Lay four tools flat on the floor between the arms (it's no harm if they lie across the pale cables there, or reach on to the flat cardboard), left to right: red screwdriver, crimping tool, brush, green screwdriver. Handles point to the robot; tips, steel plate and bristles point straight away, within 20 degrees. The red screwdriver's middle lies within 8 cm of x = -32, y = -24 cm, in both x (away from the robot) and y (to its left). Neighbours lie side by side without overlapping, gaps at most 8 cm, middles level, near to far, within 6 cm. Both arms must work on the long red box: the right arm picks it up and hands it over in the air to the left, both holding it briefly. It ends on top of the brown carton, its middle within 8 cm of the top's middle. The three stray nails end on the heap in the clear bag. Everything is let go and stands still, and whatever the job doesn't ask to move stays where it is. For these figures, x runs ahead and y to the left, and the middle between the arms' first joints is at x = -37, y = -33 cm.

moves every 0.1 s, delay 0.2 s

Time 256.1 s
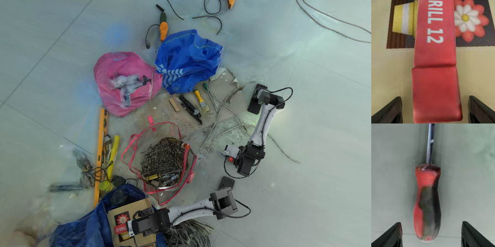C573 R572802293497600499538503592055 L453788217455588484469501595062

R450485561499507499505 L537454544490532493500
R455492562500505498505 L541457554488543492500
R457493560500504498500 L542460555487548491500
R457491559499503499500 L544462555488551492500
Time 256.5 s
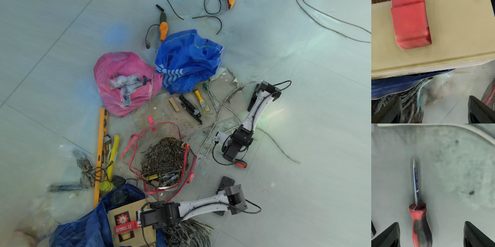C573 R555798311498600498551503586060 L468778230465593491494508600062

R457490559498503500500 L544464555490552492500
R457490560499502500505 L543466553492550494500
R457491559499502500505 L540468550495548496500
R456491558499502500505 L532474540498539498500
